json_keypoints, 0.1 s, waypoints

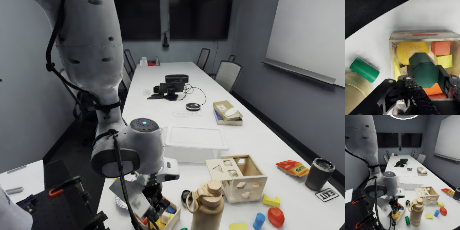R 355 -169 111, 1 0 -100, -10 99 0, 37. Camera 153 -473 664, 62 64 -46, 71 -70 0
{"arm": {"points": [353.9, -169.1, 231.5, 357.5, -197.5, 111.5, 351.6, -140.7, 111.4]}}

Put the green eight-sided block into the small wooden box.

{"arm": {"points": [354.6, -167.6, 216.5, 355.5, -177.9, 96.5, 353.4, -158.0, 96.5]}}
